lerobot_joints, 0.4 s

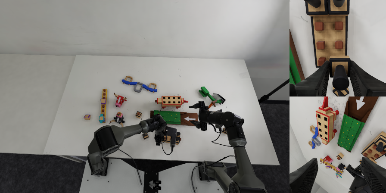R joints -2 62 -50 33 60 61, 248 -198 220, 42 46 -78, -83 -15 -54, 72. L joints -60 108 -75 -8 56 44, 167 -44 63, -3 -13 -99, -98 18 0, 31. Camera -81 34 996, 48 3 -88, 4 -100 -1
{"right_j1.pos": -1.9, "right_j2.pos": 61.7, "right_j3.pos": -50.4, "right_j4.pos": 33.0, "right_j5.pos": 60.2, "right_j6.pos": 61.3, "right_grip.pos": 72, "left_j1.pos": -60.3, "left_j2.pos": 107.9, "left_j3.pos": -74.7, "left_j4.pos": -7.9, "left_j5.pos": 55.9, "left_j6.pos": 44.2, "left_grip.pos": 31}

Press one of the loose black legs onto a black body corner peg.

{"right_j1.pos": -1.9, "right_j2.pos": 61.7, "right_j3.pos": -50.4, "right_j4.pos": 33.0, "right_j5.pos": 60.2, "right_j6.pos": 61.3, "right_grip.pos": 72, "left_j1.pos": -60.2, "left_j2.pos": 108.3, "left_j3.pos": -73.2, "left_j4.pos": -8.4, "left_j5.pos": 53.7, "left_j6.pos": 44.7, "left_grip.pos": 0}
